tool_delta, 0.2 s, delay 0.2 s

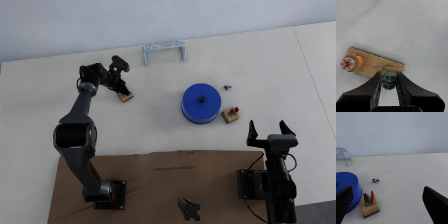R 341 779 221, 1 27 96, 100 1 -1, 100. L -213 897 433, 19 95 25, 78 1 -63, 22. Camera 991, -1 95 33, 100 1 0

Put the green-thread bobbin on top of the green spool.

R500500500 L500501501499500500490
